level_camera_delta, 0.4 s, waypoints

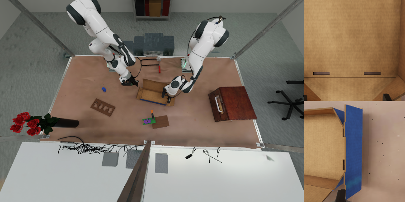R -184 929 496, 37 92 -9, -90 38 22, 1. L 187 1014 358, -2 100 0, 22 1 97, 88. Camera 1063, -1 95 31, 100 1 0

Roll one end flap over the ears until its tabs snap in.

R503502497500500500499 L498506509505502503501
